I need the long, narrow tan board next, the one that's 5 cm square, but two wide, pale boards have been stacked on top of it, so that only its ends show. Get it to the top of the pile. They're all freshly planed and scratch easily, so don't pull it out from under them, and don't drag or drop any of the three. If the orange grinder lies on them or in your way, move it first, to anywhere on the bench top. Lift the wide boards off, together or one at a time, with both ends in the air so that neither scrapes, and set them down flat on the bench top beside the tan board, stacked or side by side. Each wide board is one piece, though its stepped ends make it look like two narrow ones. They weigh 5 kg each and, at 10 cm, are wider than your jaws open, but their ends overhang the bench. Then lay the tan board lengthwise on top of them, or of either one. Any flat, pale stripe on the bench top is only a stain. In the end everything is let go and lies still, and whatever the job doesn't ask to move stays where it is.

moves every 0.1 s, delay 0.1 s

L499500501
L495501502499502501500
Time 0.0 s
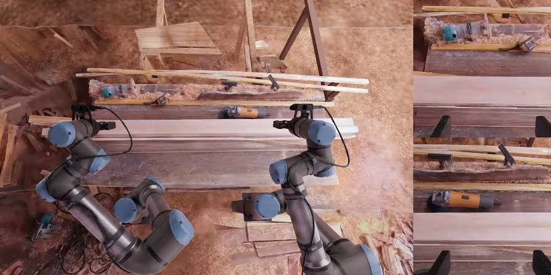C573 R595736339498588548600500504088 L388736332497588547600501504088

L488502504498504503500
L481503507497507504500
L474504509497509505500
L469505511496511506500
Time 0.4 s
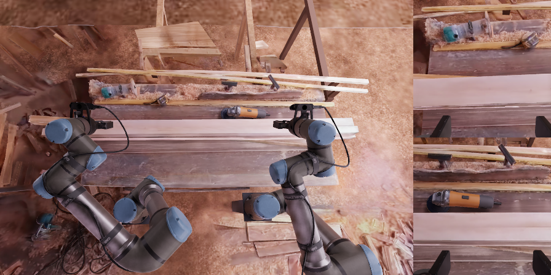C573 R595736339498588548600500504088 L384737334497589545600504498088

L463507512495513507500
L459510514494515508500
L453513514493516508500
L450515514493518508500
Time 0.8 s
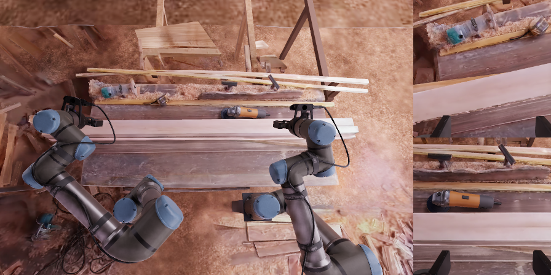C573 R595736339498588548600500504088 L370740339496592540597512481088

L446518513493519508500
L443522512492521508500
L440525511491521507500
L439528510491522507500
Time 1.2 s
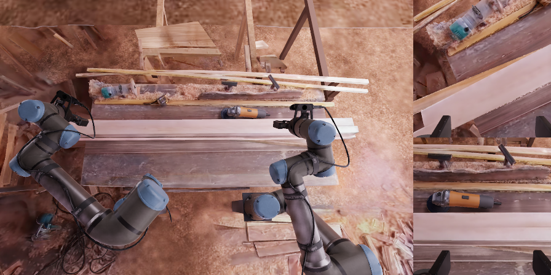C573 R595736339498588548600500504088 L350747344496595532588519456088

L438531509492523506500
L438534507492524506500
L438536505491524505500
L439539503491523504500
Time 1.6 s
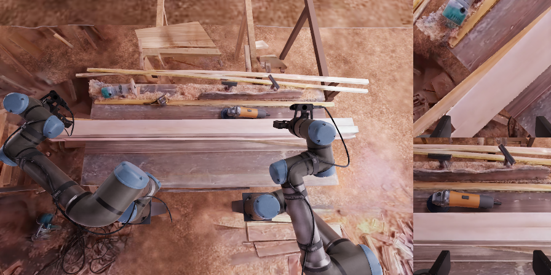C573 R595736339498588548600500504088 L328759348496597523569519430088

L441541501491523503500
L443542498492523503500
L446542496492523502500
L450542495493521501500
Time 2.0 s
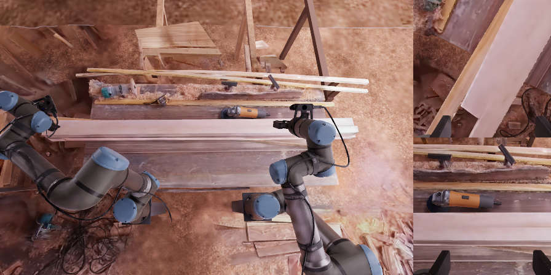C573 R595736339498588548600500504088 L307774348497599513545513411088

L454541494494520500500
L459540493494518500500
L463537493495517500500
L468533493495515500500
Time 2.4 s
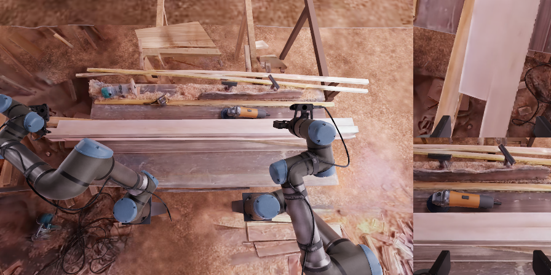C573 R595736339498588548600500504088 L290789346499600506521506402088

L473529493496513500500
L479523494497510500500
L485518496498507499500
L490510497499504499500
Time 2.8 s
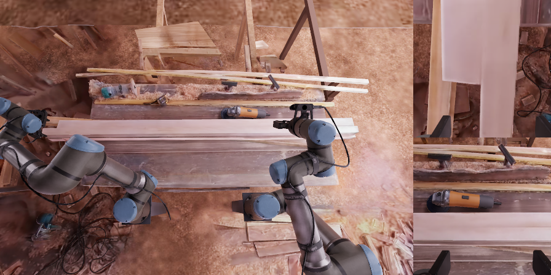C573 R595736339498588548600500504088 L281799344500600501506501400088

L495505499
L499501499
hold
hold
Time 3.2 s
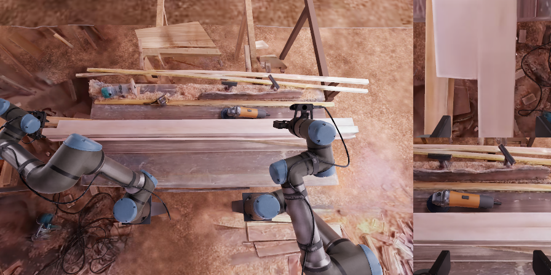C573 R595736339498588548600500504088 L280800344501600500503500400088

hold
R502500502500501500500
R508499509498505501500
R517499520496511502500
R528500531494518503500
R540504540493523504500
R553509547492527505500
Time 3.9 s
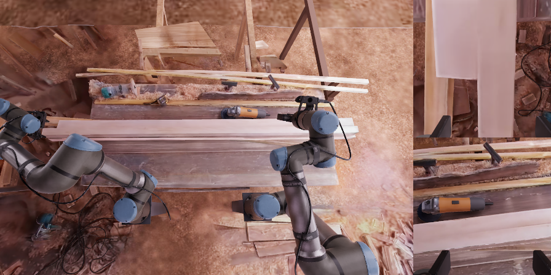C573 R603736347503590543599502488088 L280800344501600500503500400088

R568516552491531506500
R584525553490534506500
R600536549490536507500
R613547541490537508500
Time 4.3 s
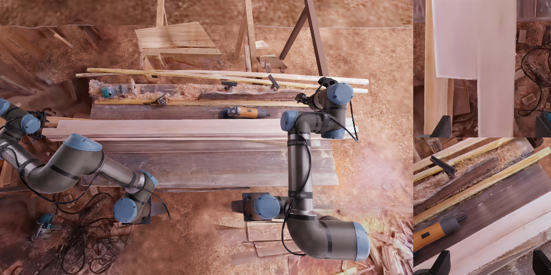C573 R629743365511595530586506450088 L280800344501600500503500400088

R624557529491538509500
R631565516491538509500
R632572500492537509500
R627575486493535508500
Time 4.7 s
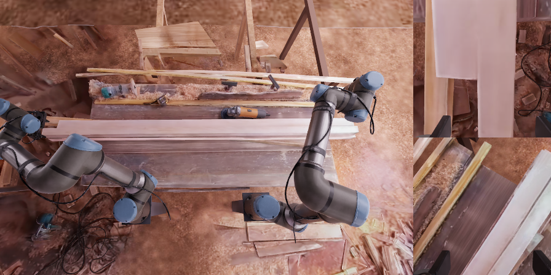C573 R675764373510599513553506415088 L280800344501600500503500400088

R616575474494532508500
R601570467495528507500
R582560466496522506500
R560547470497517505500
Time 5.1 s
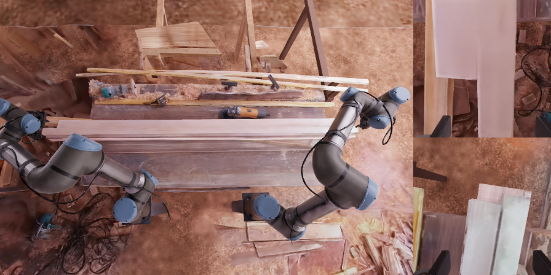C573 R716790363503600503515502401088 L280800344501600500503500400088

R536529481498510503500
R515513492499505501500
R503504498
hold
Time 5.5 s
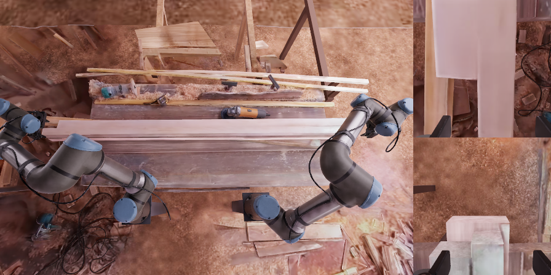C573 R728800356500600500503500400088 L280800344501600500503500400088

hold
hold
hold
R500505502500500500490 L502503499
R500511503500500500490 L504507498
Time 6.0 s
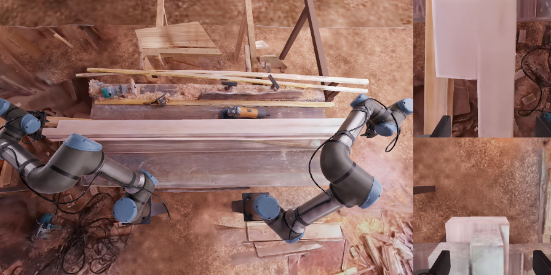C573 R728801356500600500503500400087 L280801344501600500503500400088

R500512503500500500490 L504507498
R499512502 L504507498500500500494
R499511501 L505507498500500500494
R499512501500499501494 L505512498500499500488
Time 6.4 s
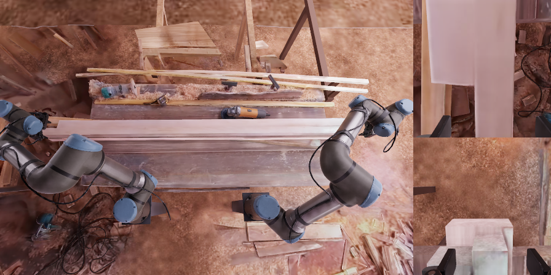C573 R729804357501600501503501400077 L281803343501600500503500400085

R500511501500499501494 L503515499500499500493
R500510501500500501494 L501516500500500500494
R500506500 L501513500
R500509499 L501512500
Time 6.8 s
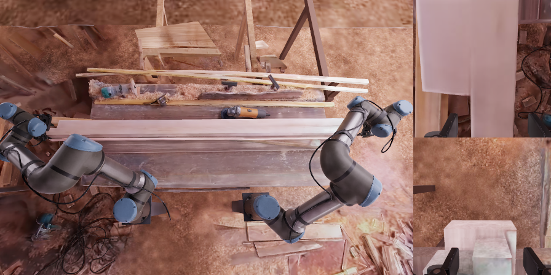C573 R729807357500600501503501400071 L282807342500600501504501400075

R500511499 L501513501
R500513500 L500514501
R499510500 L500510501
R499509500500500500494 L501509500500500500494
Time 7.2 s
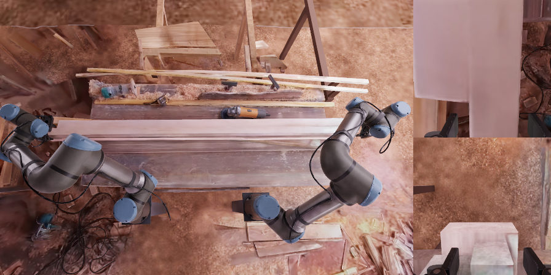C573 R729810357500600501503501400071 L282811343500600501503501400075

R499509500500500500494 L501510500500500500494
R500508500500500500494 L501509500500500500494
R500504500499500500460 L500504500500500499460
R500501500499500500460 L500501500499500499460
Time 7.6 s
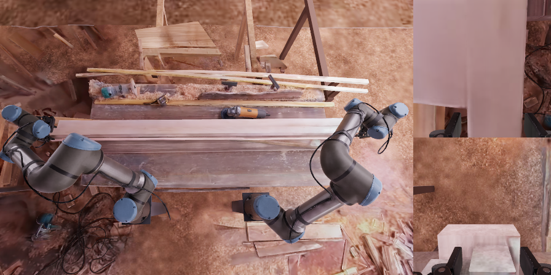C573 R729813357500600501503501400065 L282813342500600501503501400069

R499500500500500500460 L500500500499500499460
R499500501500499500460 L500501500500500500460
R500500500500499500460 L500501500500500500460
R500500500500500501460 L500501501500500500460
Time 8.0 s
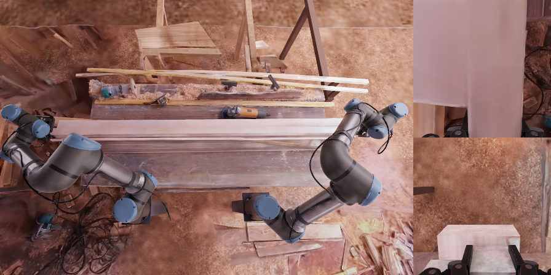C573 R729813357500600500503500400042 L282813342500600500503500400045

R500499501500500501460 L500500501500500500460
R500498501 L500499501
R500497501 L499499501
R501496502 L499498501
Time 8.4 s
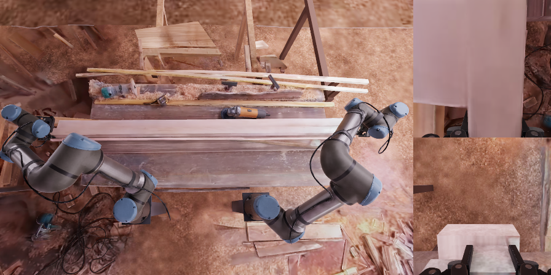C573 R729812357499600500503500400042 L282813342500600500503500400045

R501496502 L499497501
R501495503 L499496501
R501494502 L498496501
R501494502 L498495501
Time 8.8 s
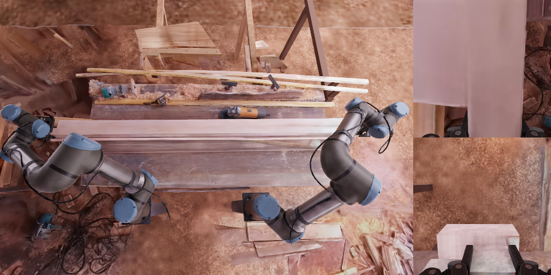C573 R729812357499600500503500400041 L282813342500600500503500400045

R501494502 L498495501
R501493502 L498495501
R501493502 L498494501
R501492502 L498494501
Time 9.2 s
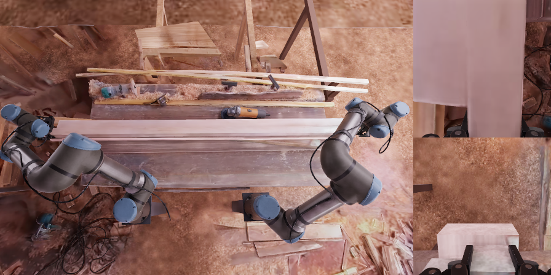C573 R729812357499600499503499400041 L282813342501600500503500400045

R501492502 L498493501
R501492502 L498493502
R501492502 L498492502
R501491502 L498492501
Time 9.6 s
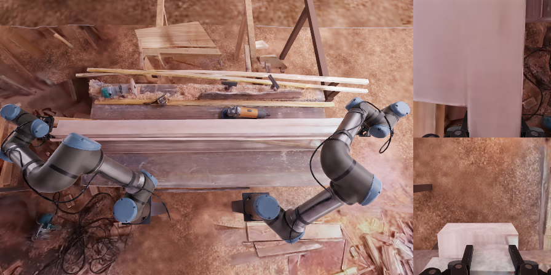C573 R728811357499600499503499400042 L282812342501600500503500400045

R501490503 L498491501
R501490503 L498490501
R501490502 L498490502
R501489502 L498489502
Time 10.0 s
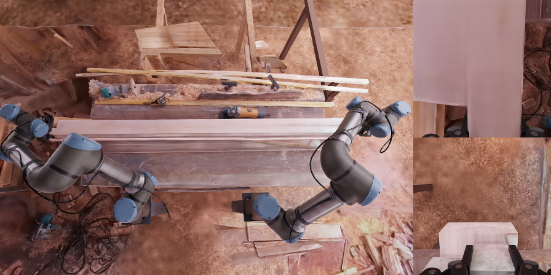C573 R729810357499600499503499400042 L282811342501600500503500400045

R501488502 L498488502
R501487502 L498487502
R501489502 L498489502
R501492502 L498491502
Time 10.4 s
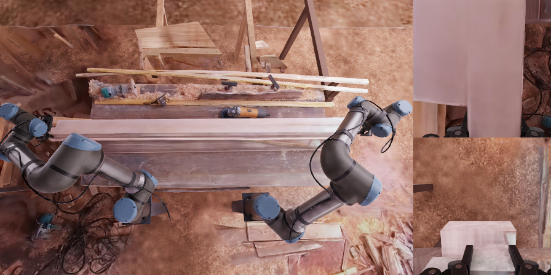C573 R729808357499600499503499400042 L282810342501600500503500400045

R501494502 L498493502
R501494502 L498493502
R501494502 L498493502
R501494502 L498493502
R501494502 L498493502
R501494502 L498493502
R500494499 L497493499
R500494497 L497493496
R499495491 L496493490
R498495488 L495494487
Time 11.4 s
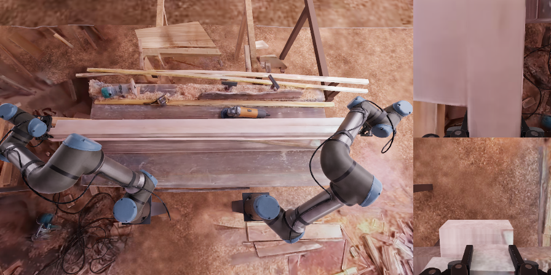C573 R728808356499600499503499400042 L282809341501600500503500400045

R497495485 L494494485
R497494486 L494494486
R498494486 L495494485
R498495486 L495494485
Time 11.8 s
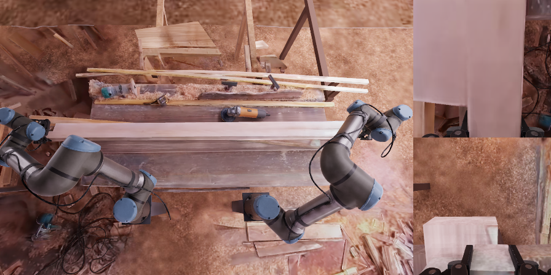C573 R727808350499600499503499400042 L280809336501600500503500400045

R498495486 L495495485
R498495486 L495495486
R498495486 L495495486
R498495486 L494494485
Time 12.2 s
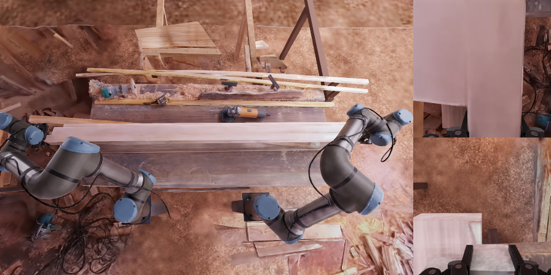C573 R726808345499600499503499400042 L279809330501600500503500400045

R498495486 L494494485
R498495486 L494494485
R498495485 L495494485
R498495486 L495494485
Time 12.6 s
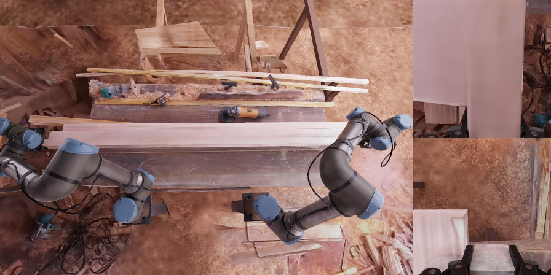C573 R724808339499600499503499400042 L278809324501600500503500400045

R498495486 L494494485
R498496486 L494495486
R498496485 L494495486
R498496485 L495496485
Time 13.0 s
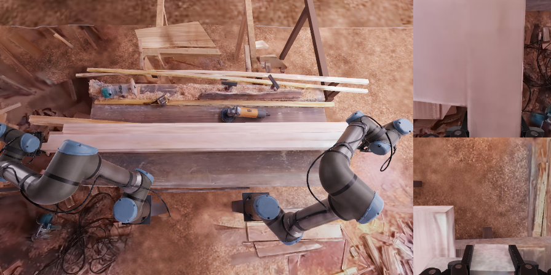C573 R723808333499600499503499400042 L276809318501600500503500400045

R498498486 L494497485
R498499487 L494498485
R498502487 L494500487
R498502487 L494501487
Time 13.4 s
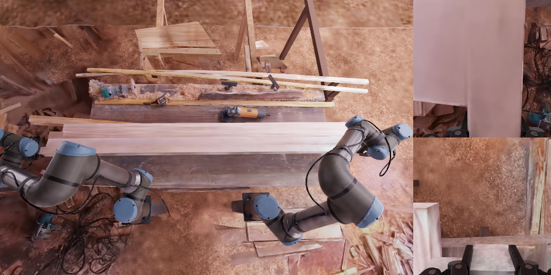C573 R721809328499600499503500400042 L275810313501600500503500400045

R498505488 L494504488
R498505490 L494505488
R498507491 L494507489
R498507491 L494508490
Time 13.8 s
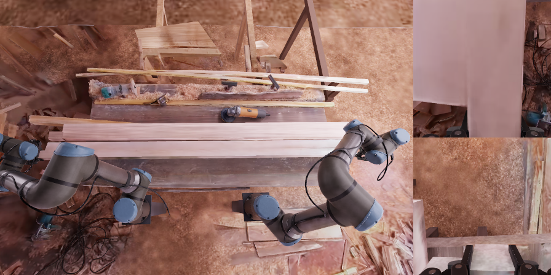C573 R720812323499600500503500400042 L274812308501600500503500400045

R498508491 L494509490
R498507491 L494509490
R498507491 L494509490
R498508491 L494509491
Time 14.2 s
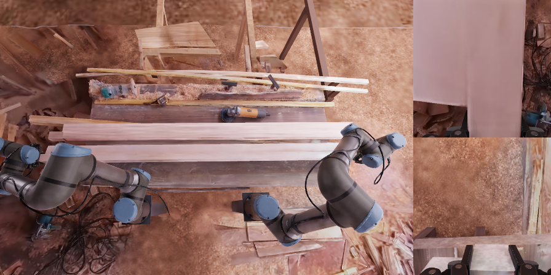C573 R719816319499600500503500400042 L272816304501600500503500400045

R498509491 L494509491
R498509492 L494510492
R497509493 L494511492
R497510495 L494512494
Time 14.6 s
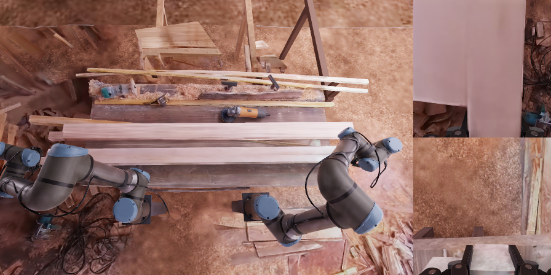C573 R717821315499600500503500400042 L271821301501600500503500400045

R497511496 L493512495
R497511498 L493512497
R496512499 L492511497
R496510500 L492510498
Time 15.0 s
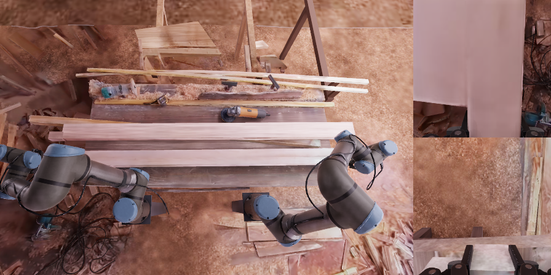C573 R715826313499600500503500400042 L269826299501600500503500400045

R498506501 L494505499
R498505501 L494504500
R497505502 L493504500
R496507502 L492506500
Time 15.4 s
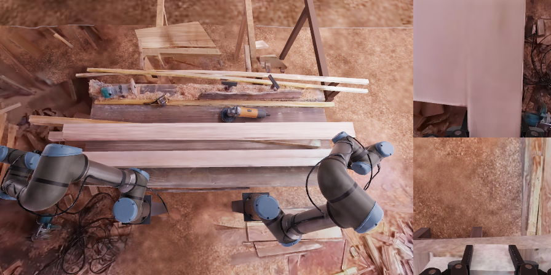C573 R714829313499600500503500400042 L268829298501600500503500400045

R497506502 L492504500
R497506502 L493503500
R498503502 L494501500
R499503502 L494501501
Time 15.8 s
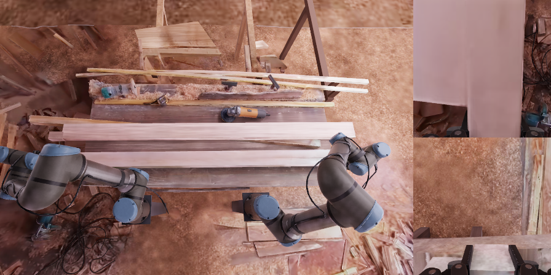C573 R712832313499600500503500400042 L266832298501600500503500400045

R499502502 L495501501
R498503502 L494502501
R499503502 L494501500
R499503502 L495501500
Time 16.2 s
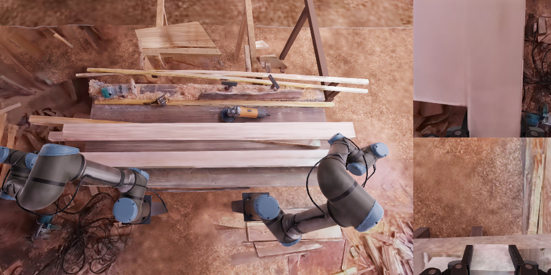C573 R712833313499600500503500400042 L265834298501600500503500400045

R499502502 L495501500
R500500502 L496499501
R500501502 L496499501
R501501502 L497499501
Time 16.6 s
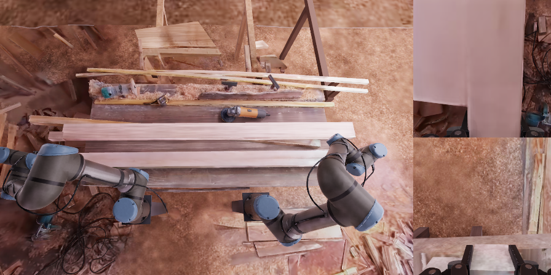C573 R711835313499600500503500400042 L265835298501600500503500400045

R501502502 L497500501
R501501502 L497500501
R501501502 L497500501
R502500502 L497500500
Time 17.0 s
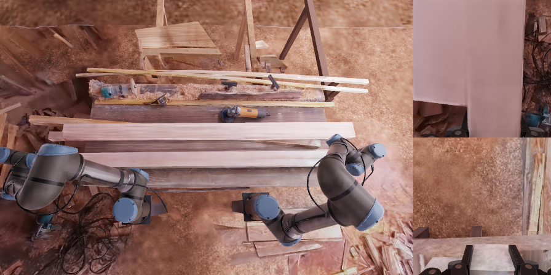C573 R711836313499600500503500400042 L265836298501600500503500400045

R501500502 L498500500
R501501502 L498500500
R500502501 L499500500
R500502501 L499500500
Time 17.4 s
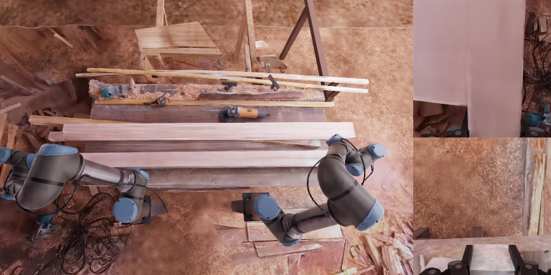C573 R711836313499600500503500400042 L265836298501600500503500400045

R500503500 L499501500
R499503500 L500501500
R499504500 L500502500
R499503500
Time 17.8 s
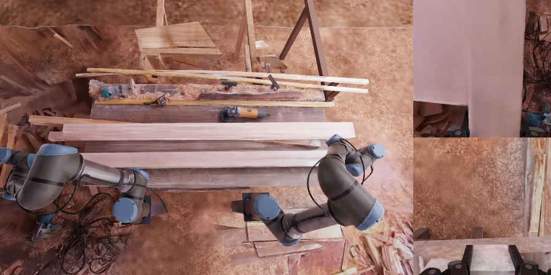C573 R711836313500600500503500400042 L265837298500600500503500400045

R499502500
R500500500 L500500500
R500500500
R500499499 L500499499
L499499499
L498499500
L497500500
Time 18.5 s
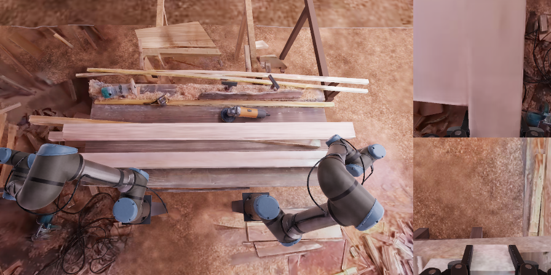C573 R711836312500600500503500400042 L265837298500600500503500400045

L497500500
L498499500
L500498500
L500498500
L500498500
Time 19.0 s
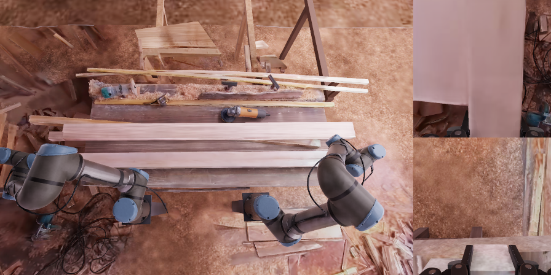C573 R711836312499600500503500400042 L264837298500600500503500400045

L500498500
L500498500
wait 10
R500500501
R500501501
hold
hold
hold
hold
hold
hold
L499498500
hold
hold
hold
L499500500
hold
hold
hold
hold
hold
R500500500500500500520 L499500500500500500517
R500500500500500500520 L499500500500500500517
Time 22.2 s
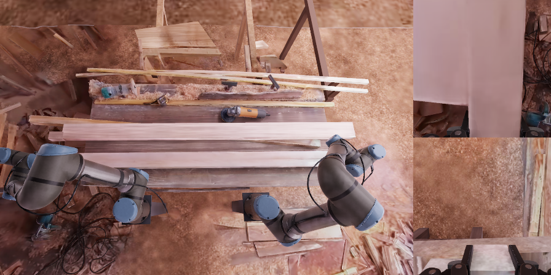C573 R711837312500600500503500400042 L265836298500600500503500400045

R500500500500500500520 L499500500500500500517
R499501500499500500515 L501502499500500500514
L502503499
L502503499
